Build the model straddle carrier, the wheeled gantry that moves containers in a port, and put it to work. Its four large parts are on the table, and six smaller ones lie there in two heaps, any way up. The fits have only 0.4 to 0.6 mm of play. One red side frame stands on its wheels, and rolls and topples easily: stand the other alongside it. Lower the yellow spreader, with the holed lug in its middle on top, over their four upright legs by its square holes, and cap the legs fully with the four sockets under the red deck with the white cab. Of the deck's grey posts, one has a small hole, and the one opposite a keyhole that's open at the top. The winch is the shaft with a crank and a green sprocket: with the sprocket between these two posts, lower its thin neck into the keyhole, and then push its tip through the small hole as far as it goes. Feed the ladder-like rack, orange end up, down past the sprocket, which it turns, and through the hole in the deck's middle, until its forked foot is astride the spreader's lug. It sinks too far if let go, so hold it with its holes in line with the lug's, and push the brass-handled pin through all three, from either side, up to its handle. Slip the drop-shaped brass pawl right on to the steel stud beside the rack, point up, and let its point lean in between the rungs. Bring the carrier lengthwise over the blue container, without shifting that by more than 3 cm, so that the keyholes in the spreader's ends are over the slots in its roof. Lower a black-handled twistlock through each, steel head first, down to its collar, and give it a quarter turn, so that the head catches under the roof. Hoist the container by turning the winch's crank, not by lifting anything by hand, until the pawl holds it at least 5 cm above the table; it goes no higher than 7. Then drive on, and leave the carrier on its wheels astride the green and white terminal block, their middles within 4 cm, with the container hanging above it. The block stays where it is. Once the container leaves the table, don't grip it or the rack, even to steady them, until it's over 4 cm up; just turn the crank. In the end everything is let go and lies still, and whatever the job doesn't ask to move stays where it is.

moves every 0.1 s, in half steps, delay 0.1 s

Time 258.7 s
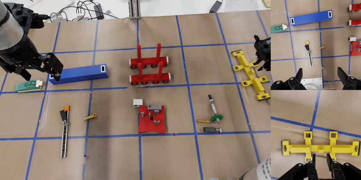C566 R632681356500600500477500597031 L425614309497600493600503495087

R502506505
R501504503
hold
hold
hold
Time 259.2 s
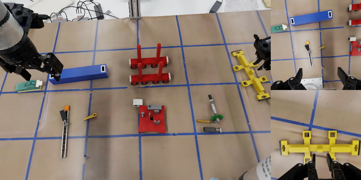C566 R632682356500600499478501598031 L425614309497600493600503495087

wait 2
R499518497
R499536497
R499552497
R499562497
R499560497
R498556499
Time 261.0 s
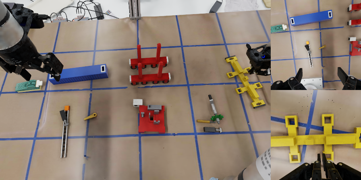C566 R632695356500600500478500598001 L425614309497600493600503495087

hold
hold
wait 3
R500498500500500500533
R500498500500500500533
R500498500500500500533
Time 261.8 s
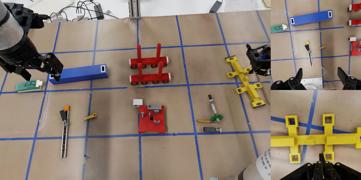C566 R632695356500600500478500598001 L425614309497600493600503495087

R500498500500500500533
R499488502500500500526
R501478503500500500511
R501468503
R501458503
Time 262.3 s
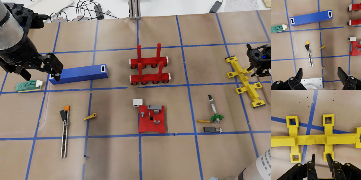C566 R632694356500600500478500598034 L425614309497600493600503495087

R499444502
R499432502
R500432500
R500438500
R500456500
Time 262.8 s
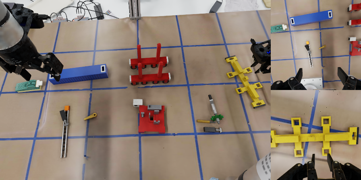C566 R632685356500600500478500598034 L425614309497600493600503495087

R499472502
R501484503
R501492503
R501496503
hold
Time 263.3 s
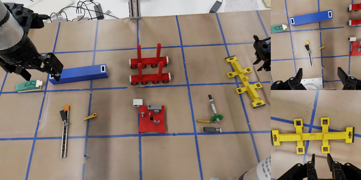C566 R632682356500600500478500598034 L425614309497600493600503495087

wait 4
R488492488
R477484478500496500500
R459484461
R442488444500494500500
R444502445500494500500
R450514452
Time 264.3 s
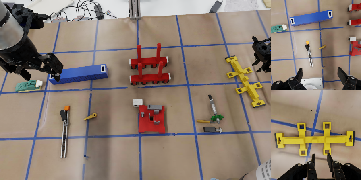C566 R627680351500600500476500597034 L425614309497600493600503495087

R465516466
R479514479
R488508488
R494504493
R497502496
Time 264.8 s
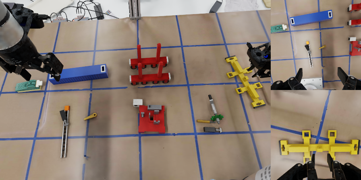C566 R623681347500600500475500597034 L425614309497600493600503495087

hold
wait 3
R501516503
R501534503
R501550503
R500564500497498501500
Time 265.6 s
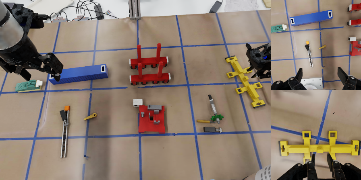C566 R623683347500600500475500597034 L425614309497600493600503495087

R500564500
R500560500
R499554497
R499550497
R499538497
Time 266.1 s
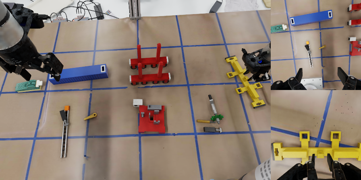C566 R623692347500600500474500597034 L425614309497600493600503495087

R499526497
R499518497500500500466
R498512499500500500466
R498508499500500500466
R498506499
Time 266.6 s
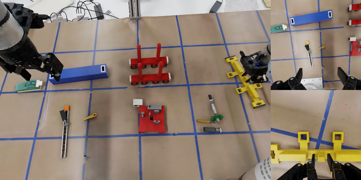C566 R623695347500600500474500597027 L425614309497600493600503495087

R498506499500500500474
R499504497500500500481
R499504497500500500481
R500500500500500500481
hold
R500498500
R500496500
R499494497
R499492497
R499492497
R498480499
R497466501
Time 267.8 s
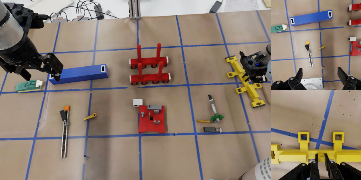C566 R623694347500600500474500597020 L425614309497600493600503495087

R479440503500488500490
R459418507500476500490
R422394510500462500490
R391376515500452500490
R364368517502446501490
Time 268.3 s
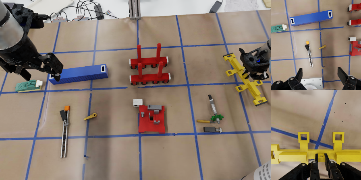C566 R616684348500600499464501593020 L425614309497600493600503495087

R343364519502442501490
R330364519503442499490
R320366521502442501490
R313372520501442498490
R311376521500442500490
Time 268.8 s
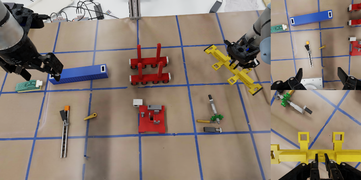C566 R592665351500600500438500578020 L425614309497600493600503495087

R307380520500442500490
R305384521500442500490
R302390522502442501490
R300394521502442501490
R296402521502442501490
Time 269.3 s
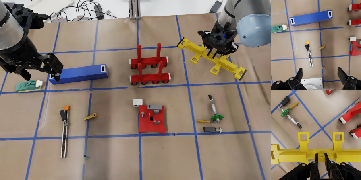C566 R563649354500600500417500556020 L425614309497600493600503495087

R294412520500440500490
R289422520500438500490
R287432521500436500490
R287458521500432500490
R287482521500430500490
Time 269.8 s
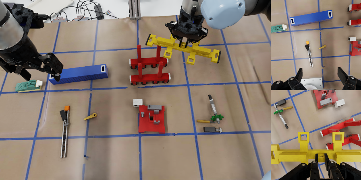C566 R532637358500600500404500527020 L425614309497600493600503495087

R319522519500436500490
R352556514500444500490
R398568510500460500490
R435568507502476501490
R463550503502486501490
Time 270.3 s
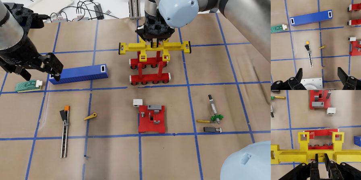C566 R508643360500600500400500498020 L425614309497600493600503495087

R482532500500494500490
R491518500
R496508500
hold
hold
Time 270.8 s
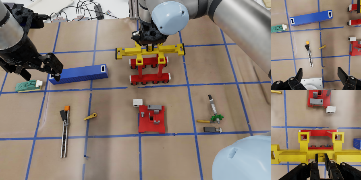C566 R506647360500600500400500496020 L425614309497600493600503495087

hold
R500496500
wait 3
R501508503
R502518505
R502526505
R503532504
R504534502
R504534502
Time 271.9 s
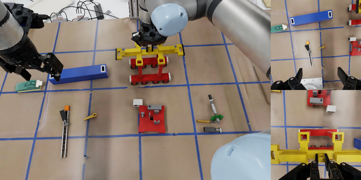C566 R506649361500600500400500496020 L425614309497600493600503495087

R502534501
R502534501
R502528501
R502520501
R502514501
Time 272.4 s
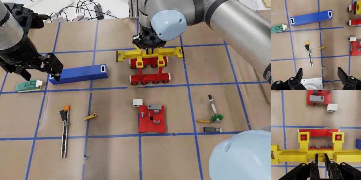C566 R506653361500600500400500496020 L425614309497600493600503495087

R502508501
R502506501
hold
hold
hold
